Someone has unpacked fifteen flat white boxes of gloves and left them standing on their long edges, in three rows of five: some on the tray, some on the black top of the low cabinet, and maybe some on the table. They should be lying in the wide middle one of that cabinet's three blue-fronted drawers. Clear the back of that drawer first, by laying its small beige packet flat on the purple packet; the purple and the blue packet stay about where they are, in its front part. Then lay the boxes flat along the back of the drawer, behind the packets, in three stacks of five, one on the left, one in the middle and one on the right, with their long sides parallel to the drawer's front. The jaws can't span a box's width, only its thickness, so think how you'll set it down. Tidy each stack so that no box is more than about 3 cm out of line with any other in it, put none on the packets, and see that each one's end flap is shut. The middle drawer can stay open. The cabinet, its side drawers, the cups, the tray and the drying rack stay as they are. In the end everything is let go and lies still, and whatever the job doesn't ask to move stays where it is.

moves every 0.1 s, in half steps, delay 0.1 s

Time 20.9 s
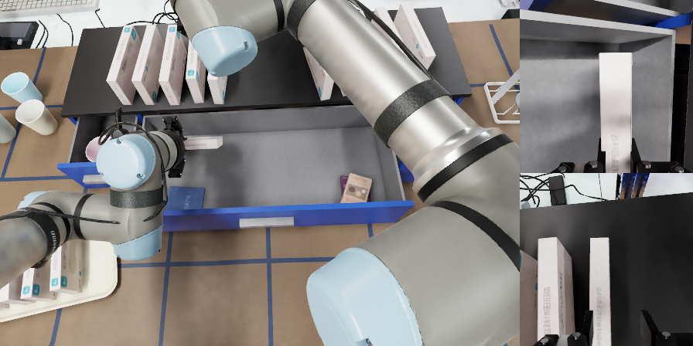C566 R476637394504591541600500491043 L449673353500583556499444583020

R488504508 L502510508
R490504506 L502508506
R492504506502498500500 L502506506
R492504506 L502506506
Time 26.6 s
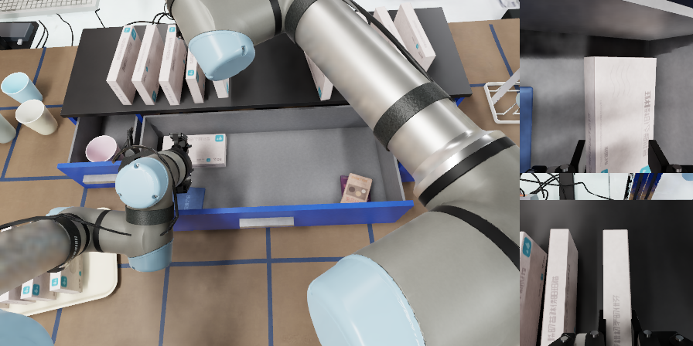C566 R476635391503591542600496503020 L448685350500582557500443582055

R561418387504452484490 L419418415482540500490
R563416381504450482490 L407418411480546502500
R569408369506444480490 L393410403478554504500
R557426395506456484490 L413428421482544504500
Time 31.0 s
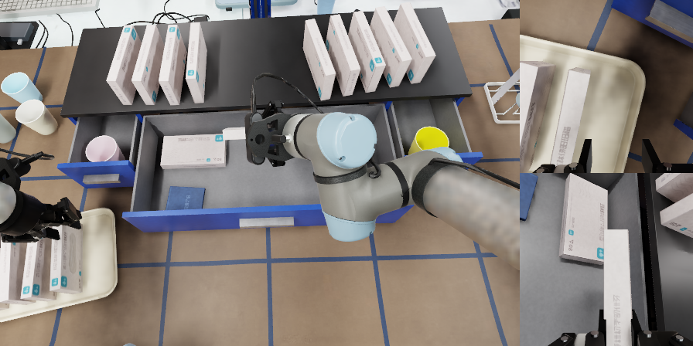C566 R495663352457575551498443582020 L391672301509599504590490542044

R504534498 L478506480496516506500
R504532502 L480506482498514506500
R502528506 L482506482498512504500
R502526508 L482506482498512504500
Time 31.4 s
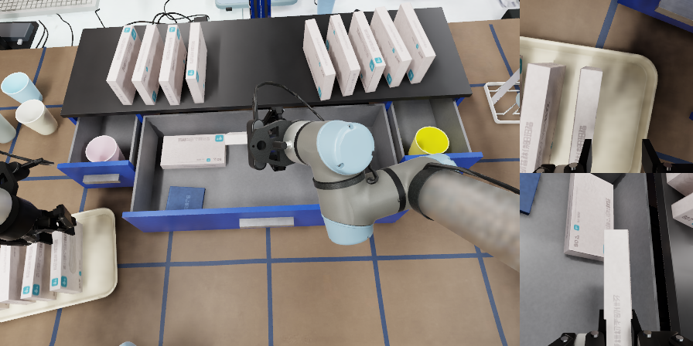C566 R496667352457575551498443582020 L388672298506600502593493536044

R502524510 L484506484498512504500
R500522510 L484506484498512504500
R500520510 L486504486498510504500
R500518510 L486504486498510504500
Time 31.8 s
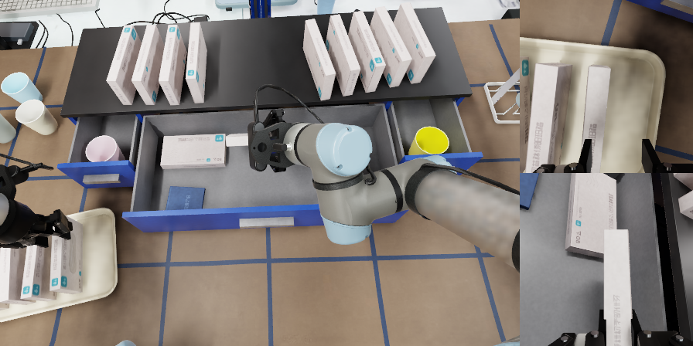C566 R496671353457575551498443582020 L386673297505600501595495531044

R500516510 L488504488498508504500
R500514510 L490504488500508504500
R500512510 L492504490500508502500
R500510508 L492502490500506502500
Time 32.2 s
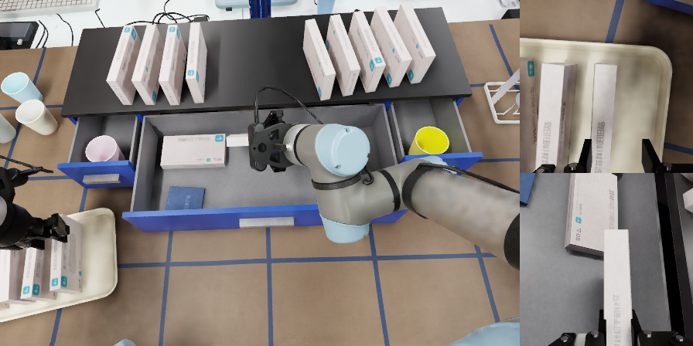C566 R496673354457575551498443582020 L384673295503600501596497528044

R500508508 L492502492500506502500
R502508506 L494502492
R502508506 L494502492500504502500
R502506506 L496502494
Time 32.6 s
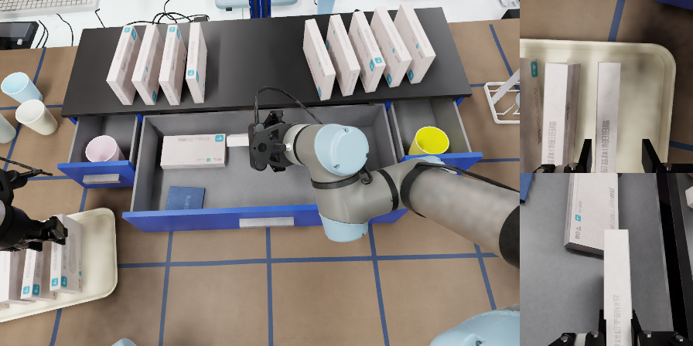C566 R496674355457575551498443582020 L383674295502600501597498525044

R500506506 L496502494498504502500
R500506506 L496502494
R500504504 L496502494
R500504504 L496502494500504502500
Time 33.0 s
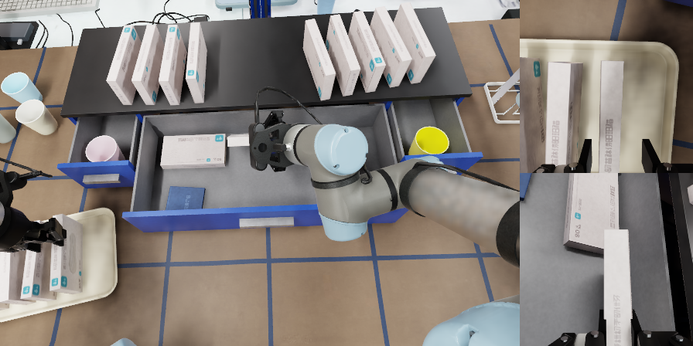C566 R496675356457575551498443582020 L383674294501600500597499524044

R500504504 L496504494
R500504506 L496504494500504500500
R500504506 L496502494500504500500
R500504506 L496502494500504500500
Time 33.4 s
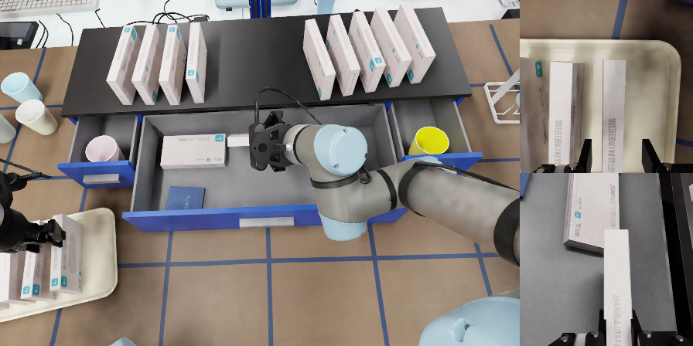C566 R496676356457575551498443582020 L382674293501600500597499523044

R500504506 L496502494500504502500
R500504504 L498502494
L500502496
hold
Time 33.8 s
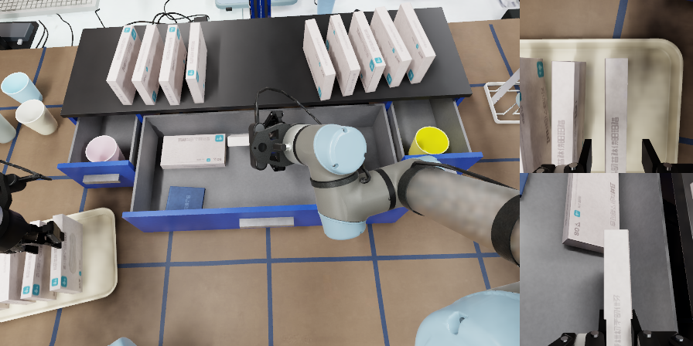C566 R496677357457575551498443582020 L381674293500600500598500522044

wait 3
R500508508 L502512500
R500518514 L502524500
R500528520 L502536500
R500534524 L502544500
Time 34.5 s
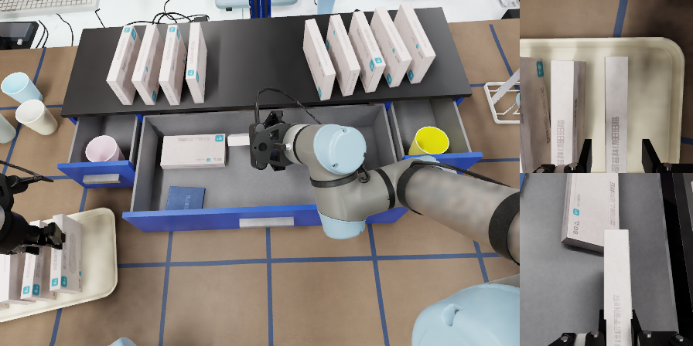C566 R496678357457575551498443582020 L381675293500600500598500521044

R500538526 L502548498
R500538528 L502548498
R500528520 L500548498498498498500
R500520514 L500548500
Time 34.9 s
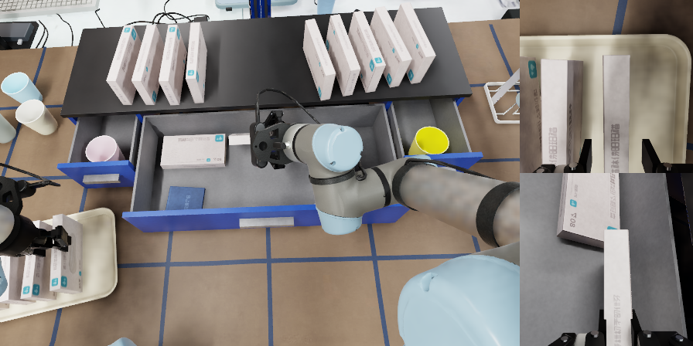C566 R496682361457574551498443582020 L382681293500600500598500521044

R500510506500500500535 L500534500498498500465
R500506502500500500535 L500522500500498500465
R500502500500500500535 L500510500500498500465
R500502500500500500535 L500502500
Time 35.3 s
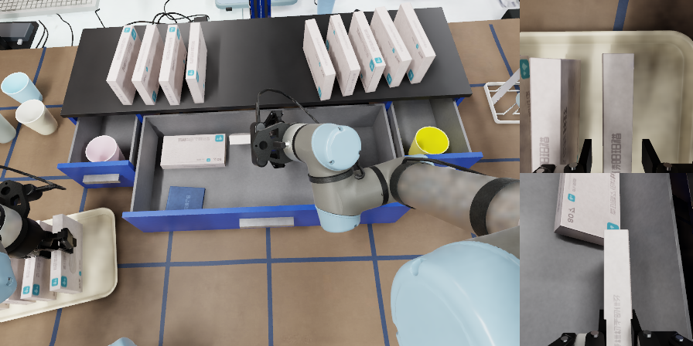C566 R496684362457574551498443582024 L382685292500600500598500522038

R500514496500500500528 L500498500500498500477
R500524494500500500513 L500496500500500500488
R500532494 L500494500500500500489
R502536486 L500486500500500500489
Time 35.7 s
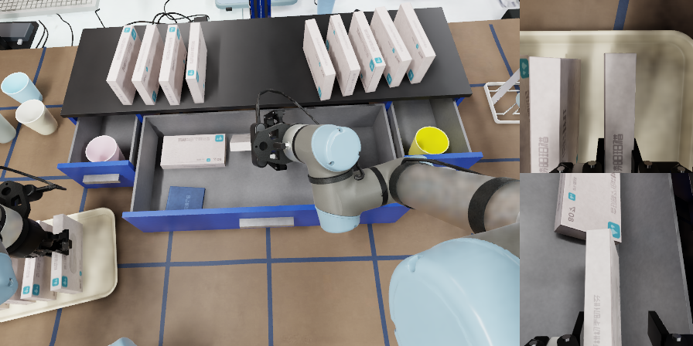C566 R496685362457574551498443582055 L382685292500600500598500522021

R502536480 L500478502
R502528468 L498476502
R500518460 L498478502
R500510454 L498484502
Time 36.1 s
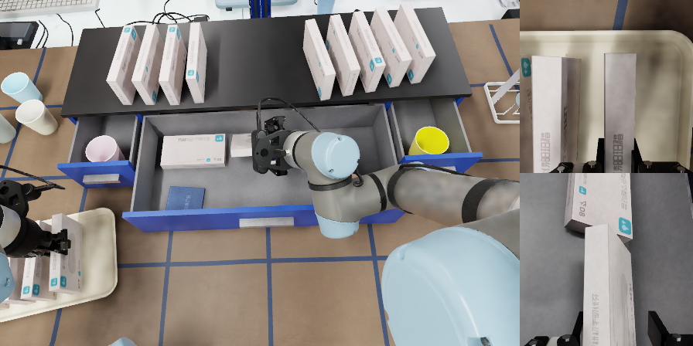C566 R496689360457574551498443582055 L382683292500600500598500522021

R500504462 L498488502
R500470454 L498444502
R502442446 L498396502
R486408474494516500500 L532376528
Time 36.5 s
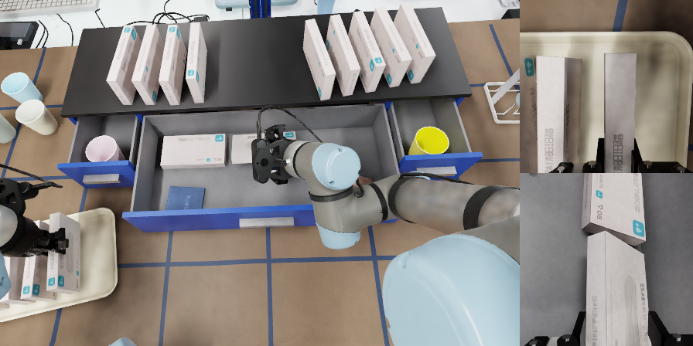C566 R496689355457574551498443582055 L382681292500600500598500522021

R472382504488532502500 L566370551
R456366534482546504490 L599376575502484492490
R462390538486540504490 L587408565502484492490
R456384548484544504490 L599412573504470486490
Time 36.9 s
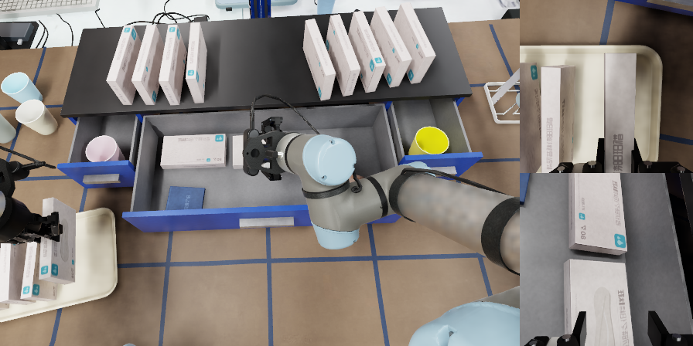C566 R493677354461576552507446584055 L388666297500600500597500523021

R455380556482548506490 L605412579506458482490
R449366564480554508500 L619406589508448478490
R443356571478558510500 L629400597512442476490
R454384554484546508500 L603420577508454482490
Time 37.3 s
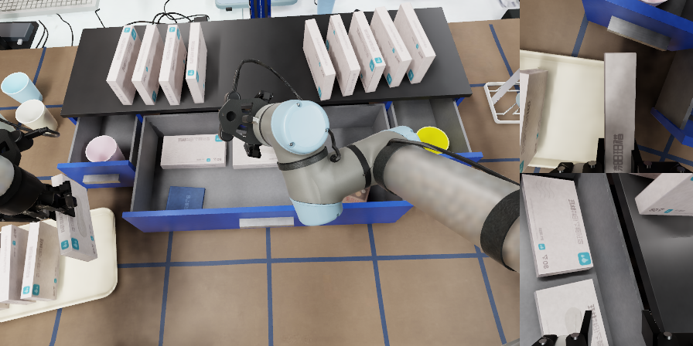C566 R488663361470579553525453585045 L400655306507600503592493538021

R453382556484548510500 L605418579510452482490
R453378558484550510500 L609416583512450482490
R447370566482554512500 L619408591514446480490
R458396552486544510500 L597426573512456484490
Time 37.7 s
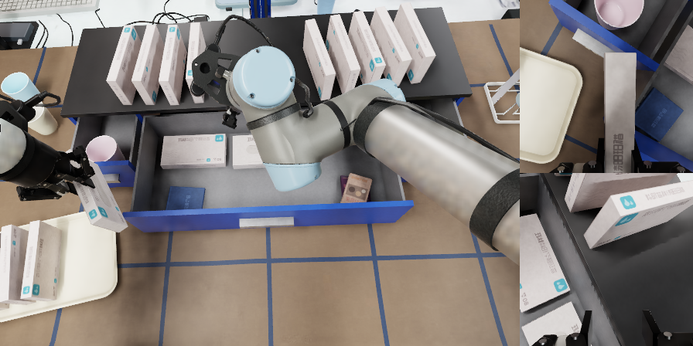C566 R482648369478582553544460580045 L413645316513599509582484556021

R466426540488540510500 L577452559510464486490
R476458528490534510500 L556478543508472490490
R480480522492534510500 L544498536508476490490
R482490520492534510500 L540510532508478492490
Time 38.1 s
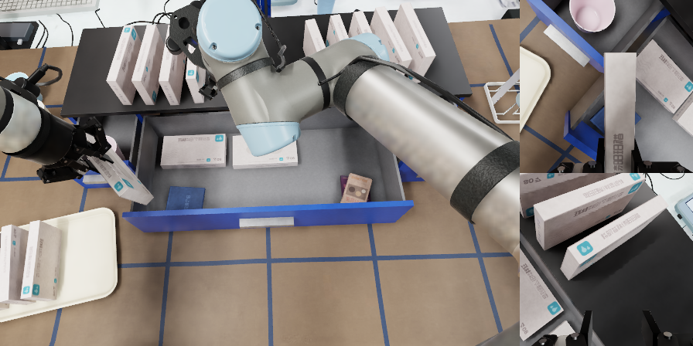C566 R477638375483584552560467573045 L424639324517597516570476567021

R482496520492534510500 L538518530508478492490
R484498518492534510500 L536522528506480494490
R484500518492534510500 L536524528506480494490
R484500518492534512500 L534524528506480494490
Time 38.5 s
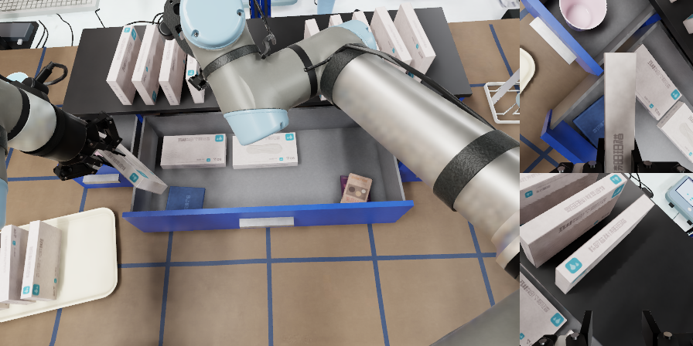C566 R475637377487585551571472565045 L428640328518596521563472572021

R484500518492534512500 L534524528508478494490
R482500520492534512500 L534524528508478494490
R482502520494536512500 L536524528508478494490
R482502520494536512500 L536522528508478494490
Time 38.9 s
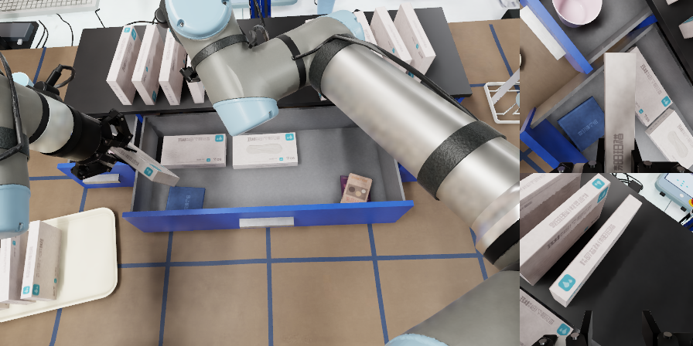C566 R473637380490586550581478555045 L432643331518595526556469577021

R482502520494536512500 L536522528508480494490
R484500518496536512500 L534524528508480494490
R484500518496534512500 L534524528508480494490
R484500518496534512500 L534524528508478494490
